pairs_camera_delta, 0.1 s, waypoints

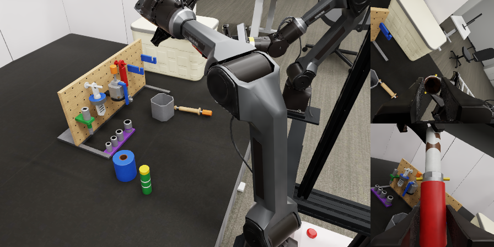R 66 -244 888, -100 4 -1, -4 -95 32, 38. L -14 -278 773, 19 -19 96, 69 -67 -27, 26. Camera 639, 1 -77 -64

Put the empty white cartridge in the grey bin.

R: position x=+0 y=+0 z=-1 rotation rx=+0.2 ry=+0.0 rz=+0.2 grip=-38 | L: position x=-10 y=-4 z=-18 rotation rx=+0.5 ry=-1.8 rz=+1.1 grip=-26
